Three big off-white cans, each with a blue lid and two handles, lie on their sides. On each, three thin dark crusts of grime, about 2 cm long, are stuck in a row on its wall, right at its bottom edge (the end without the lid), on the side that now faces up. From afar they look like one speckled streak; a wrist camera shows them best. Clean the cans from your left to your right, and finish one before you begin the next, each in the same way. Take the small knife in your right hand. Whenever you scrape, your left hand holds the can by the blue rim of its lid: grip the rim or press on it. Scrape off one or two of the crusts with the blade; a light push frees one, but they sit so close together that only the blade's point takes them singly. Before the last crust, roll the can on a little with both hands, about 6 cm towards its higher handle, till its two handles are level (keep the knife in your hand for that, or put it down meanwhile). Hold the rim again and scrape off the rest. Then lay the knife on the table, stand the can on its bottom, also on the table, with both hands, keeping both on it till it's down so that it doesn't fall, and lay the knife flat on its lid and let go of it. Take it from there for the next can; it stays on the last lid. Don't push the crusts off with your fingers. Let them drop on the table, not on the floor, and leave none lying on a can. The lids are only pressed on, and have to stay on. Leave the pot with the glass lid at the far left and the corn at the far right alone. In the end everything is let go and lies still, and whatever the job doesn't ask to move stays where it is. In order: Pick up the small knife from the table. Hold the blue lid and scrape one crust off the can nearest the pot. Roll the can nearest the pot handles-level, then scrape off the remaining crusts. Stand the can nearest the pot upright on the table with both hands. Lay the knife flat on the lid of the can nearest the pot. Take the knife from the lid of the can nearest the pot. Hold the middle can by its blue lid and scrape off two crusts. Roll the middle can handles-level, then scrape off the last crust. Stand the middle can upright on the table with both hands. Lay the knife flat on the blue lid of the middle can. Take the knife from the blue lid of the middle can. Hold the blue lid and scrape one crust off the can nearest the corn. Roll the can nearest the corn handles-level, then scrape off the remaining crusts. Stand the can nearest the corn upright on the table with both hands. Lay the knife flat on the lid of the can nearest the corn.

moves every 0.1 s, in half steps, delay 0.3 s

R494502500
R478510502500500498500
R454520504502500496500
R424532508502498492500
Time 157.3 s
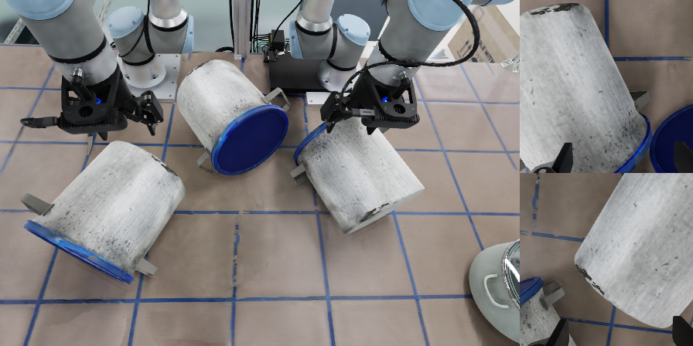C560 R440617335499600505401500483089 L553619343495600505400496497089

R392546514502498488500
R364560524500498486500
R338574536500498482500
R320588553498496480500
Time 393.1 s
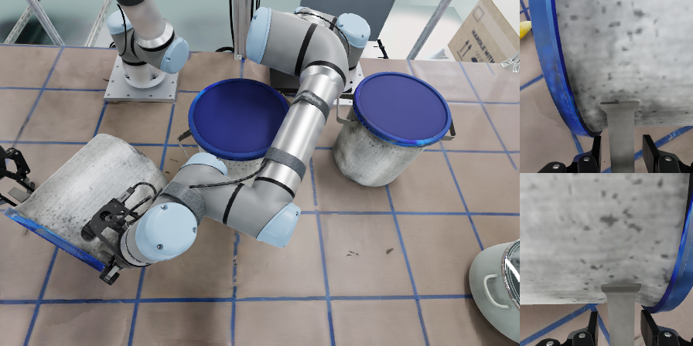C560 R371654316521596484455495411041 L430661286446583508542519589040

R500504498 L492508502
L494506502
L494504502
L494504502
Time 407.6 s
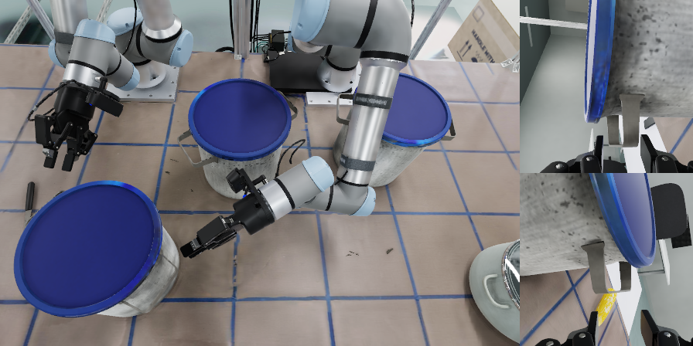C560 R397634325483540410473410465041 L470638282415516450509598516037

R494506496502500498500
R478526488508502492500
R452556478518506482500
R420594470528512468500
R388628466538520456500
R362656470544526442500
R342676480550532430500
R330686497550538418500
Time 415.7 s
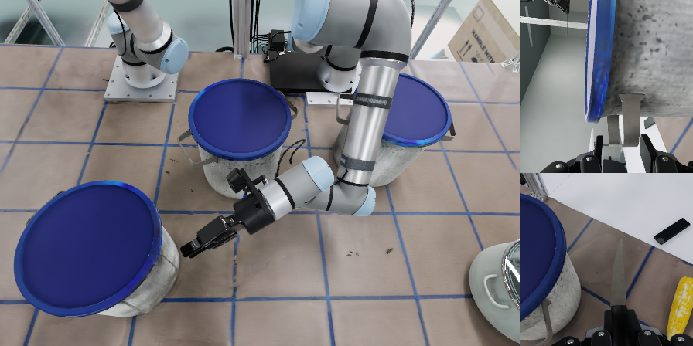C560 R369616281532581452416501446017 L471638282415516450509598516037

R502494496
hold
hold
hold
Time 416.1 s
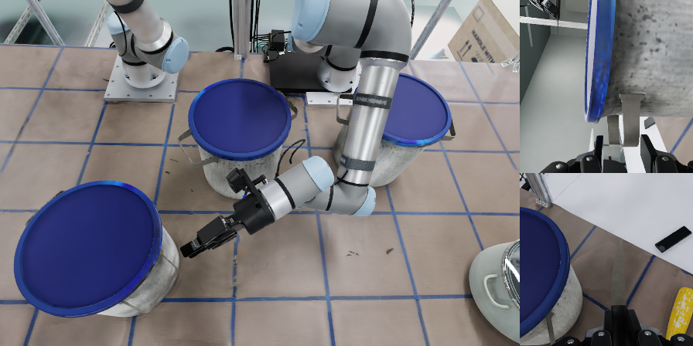C560 R371611278533581452417501444017 L471638282415516450509598516037

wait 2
R568522504500484502490
R720564517500446502490
R718562517500446502490
R836590549500416500490
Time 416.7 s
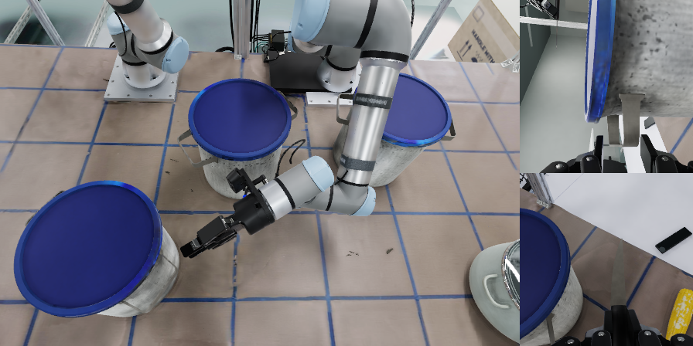C560 R372611278533581453417501444017 L471638282415516450509598516037

R768570545500434500490
R702552539500450500490
R688548549500452500490
R628532538500468500490
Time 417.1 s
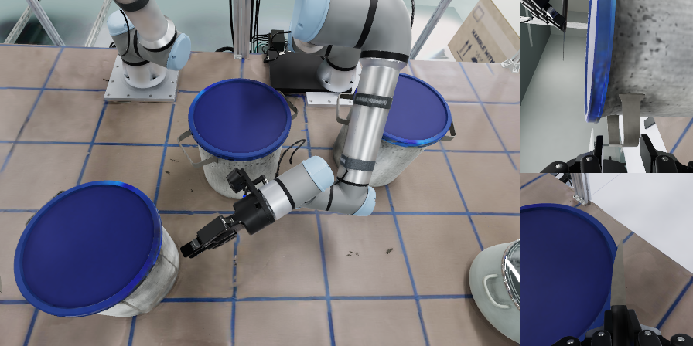C560 R397618280543582461432501427017 L471638282415516450509598516037

R590522528500476500490
R554512518500486500490
R528506510500492500490
R514502504
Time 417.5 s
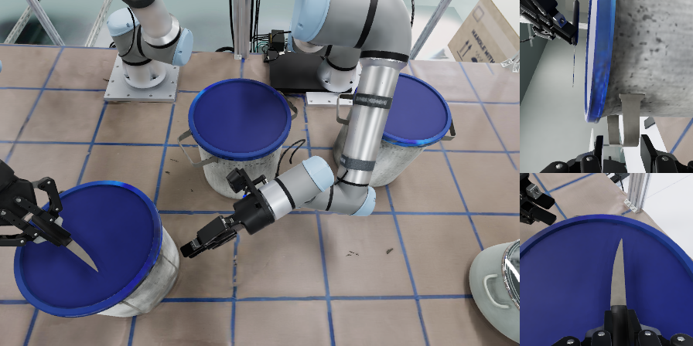C560 R421625285550582471448501414017 L471638282415516450509598516037

R508500502
hold
hold
hold
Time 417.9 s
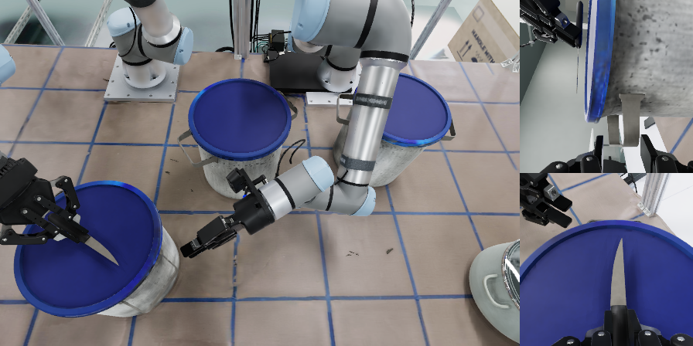C560 R425626287551582473452501412017 L471638282415516450509598516037

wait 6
R498504500
R498510500
R500516502
R500522502
R500524502
R500524502
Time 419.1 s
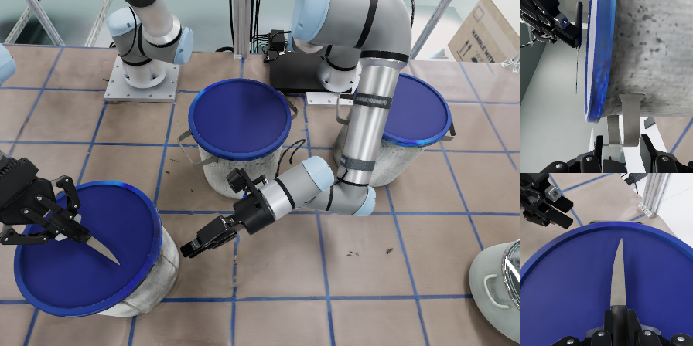C560 R426626286551582473452501412017 L471638282415516450509598516037

R500520502
R502516500
R502512500500500498524
R502510500500500498524
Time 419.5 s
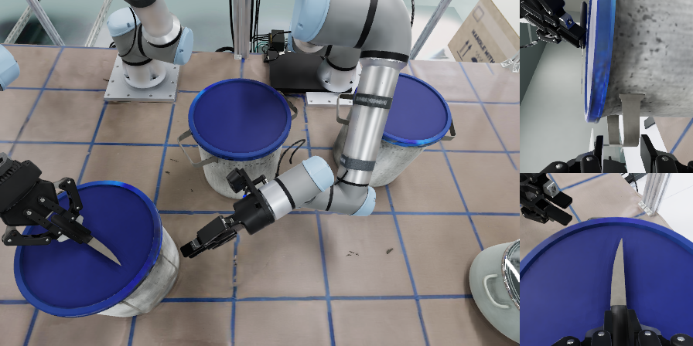C560 R426628287551582473452501412017 L471638282415516450509598516037

R502506500500500498524
R502502500500500500524
R494478504500500500514
R486456510
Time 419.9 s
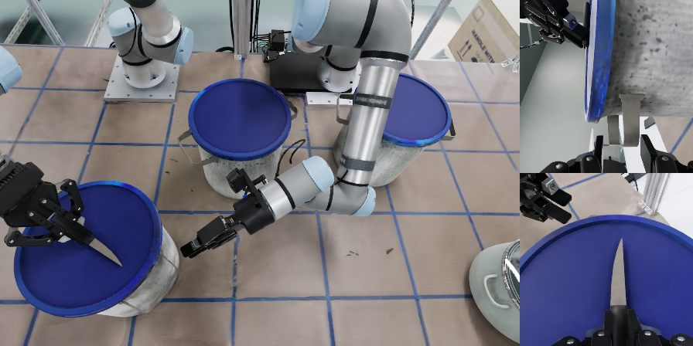C560 R426629287551581473452501412022 L471638282415516450509598516037

R470424518
R456398524
R448382530
R442372532
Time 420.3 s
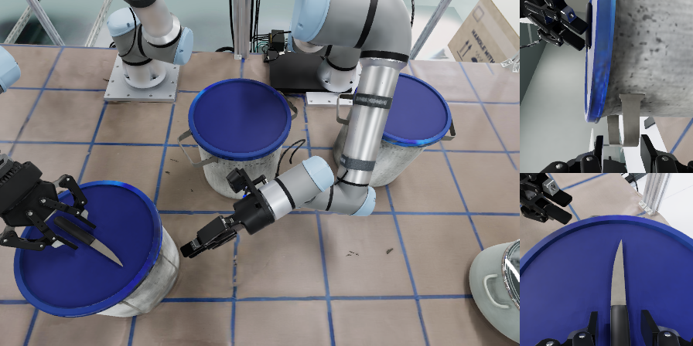C560 R425628287551581473452501412041 L471638282415516450509598516037

R446382532
R452394528
R466424522
R478450514
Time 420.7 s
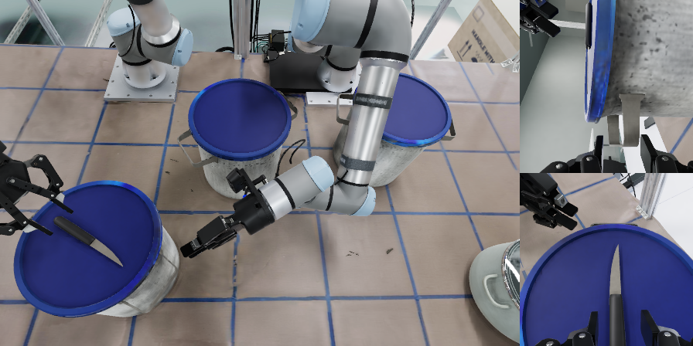C560 R419615290551581473452501412041 L471638282415516450509598516037

R488470508
R494484504
R498490502
R500494502
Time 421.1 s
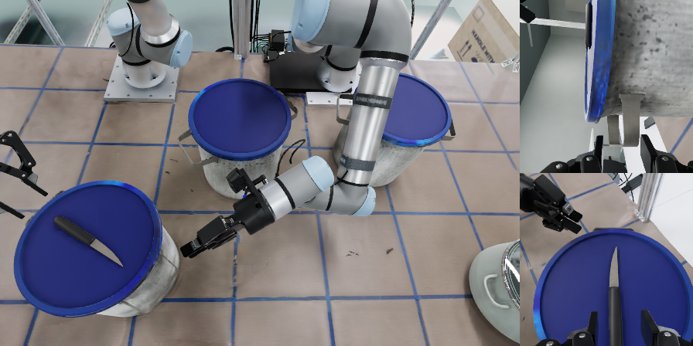C560 R415605293551581473452501412041 L471638282415516450509598516037

R500496502
hold
hold
hold
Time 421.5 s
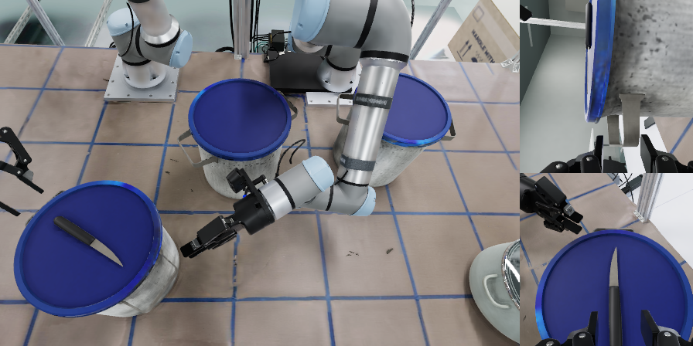C560 R414604293551581473452501412041 L471638282415516450509598516037

hold
hold
hold
hold
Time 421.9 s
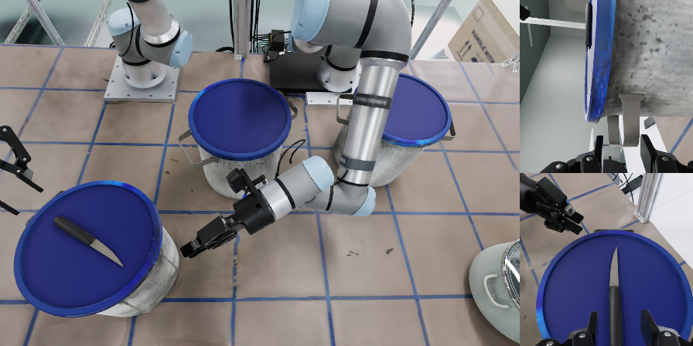C560 R414604293551581473452501412041 L471638282415516450509598516037

hold
hold
hold
hold
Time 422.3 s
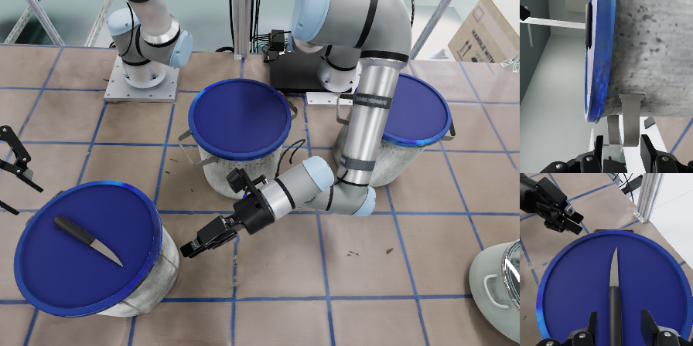C560 R414604293551581473452501412041 L471638282415516450509598516037

hold
hold
hold
hold
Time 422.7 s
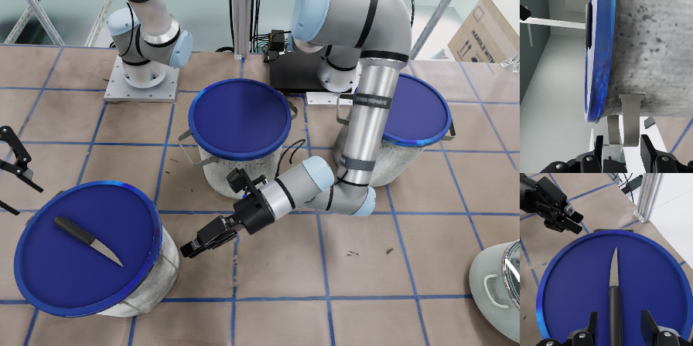C560 R414604293551581473452501412041 L471638282415516450509598516037

done
